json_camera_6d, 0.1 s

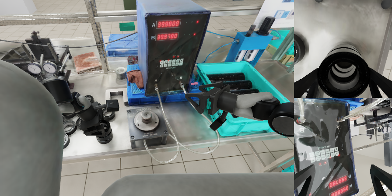R 168 -20 504, -65 -29 71, -76 37 -54, 79. L -181 115 577, 24 64 73, 27 68 -68, 67. Base. Camera 564, 0 -70 -71
{"right": {"position": [0.168, -0.020, 0.504], "rotation": [0.103, 0.882, 0.460, -0.756, 0.370, -0.540], "gripper": 0.079}, "left": {"position": [-0.181, 0.115, 0.577], "rotation": [0.932, -0.362, 0.003, 0.267, 0.681, -0.682], "gripper": 0.067}, "base": [0.000, 0.000, 0.000]}

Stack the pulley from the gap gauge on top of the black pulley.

{"right": {"position": [0.168, -0.020, 0.505], "rotation": [0.102, 0.882, 0.461, -0.756, 0.370, -0.540], "gripper": 0.080}, "left": {"position": [-0.181, 0.120, 0.580], "rotation": [0.932, -0.362, 0.003, 0.267, 0.681, -0.682], "gripper": 0.056}, "base": [0.000, 0.000, 0.000]}
